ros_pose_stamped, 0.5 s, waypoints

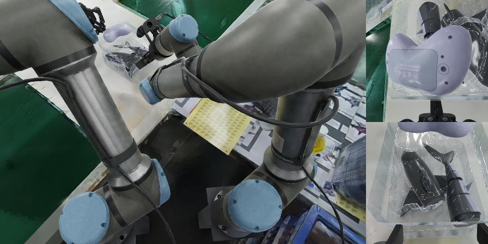R 581 68 102, 42 44 -79, 72 -70 0, 88. L 733 229 106, 6 -68 -73, -59 56 -58, 0. Camera -39 -5 776, 44 -6 -90, -8 -100 3
right_pose: {position: {x: 0.5809, y: 0.0675, z: 0.1022}, orientation: {x: -0.872, y: -0.369, z: -0.296, w: 0.125}}
right_gripper: {position: 0.0876}
left_pose: {position: {x: 0.7326, y: 0.2289, z: 0.1057}, orientation: {x: 0.302, y: -0.879, z: 0.359, w: 0.089}}
left_gripper: {position: 0.0000}

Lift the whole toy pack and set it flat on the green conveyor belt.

right_pose: {position: {x: 0.5816, y: 0.0662, z: 0.1032}, orientation: {x: -0.866, y: -0.379, z: -0.300, w: 0.130}}
left_pose: {position: {x: 0.7275, y: 0.2288, z: 0.1056}, orientation: {x: 0.317, y: -0.873, z: 0.359, w: 0.089}}
